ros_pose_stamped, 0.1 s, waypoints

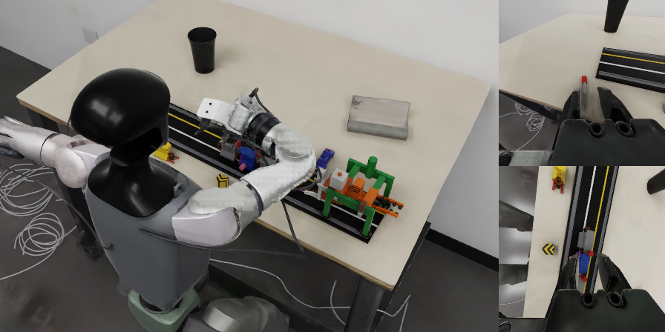R 319 46 115, 27 43 -86, 90 20 38, 25. L 235 367 32, 85 29 -44, 32 -95 1, 26. Camera -354 -464 923, 56 39 -73, 57 -82 0
right_pose: {position: {x: 0.3190, y: 0.0459, z: 0.1151}, orientation: {x: -0.574, y: -0.775, z: -0.263, w: 0.022}}
right_gripper: {position: 0.0252}
left_pose: {position: {x: 0.2350, y: 0.3673, z: 0.0319}, orientation: {x: -0.836, y: -0.142, z: -0.523, w: 0.082}}
left_gripper: {position: 0.0258}

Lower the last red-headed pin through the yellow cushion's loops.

right_pose: {position: {x: 0.3152, y: 0.0486, z: 0.1211}, orientation: {x: -0.518, y: -0.806, z: -0.287, w: -0.002}}
right_gripper: {position: 0.0257}
left_pose: {position: {x: 0.2335, y: 0.3725, z: 0.0310}, orientation: {x: -0.836, y: -0.141, z: -0.524, w: 0.087}}
left_gripper: {position: 0.0253}
